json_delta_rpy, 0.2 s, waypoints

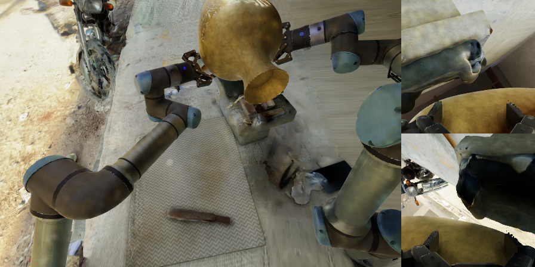R 703 -377 403, 51 78 -36, -77 23 -59, 88. L 717 -160 387, 37 -89 -27, 84 19 51, 87. Camera -9 -1 925, 60 -4 -80, -25 -96 -14

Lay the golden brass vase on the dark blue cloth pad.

{"right": {"position": {"x": 0.9, "y": -4.4, "z": 4.0}, "rotation": {"roll": 0.2, "pitch": -0.6, "yaw": 0.2}}, "left": {"position": {"x": -0.1, "y": -8.2, "z": 6.0}, "rotation": {"roll": -0.2, "pitch": -0.1, "yaw": 0.1}, "grip": 0.99}}
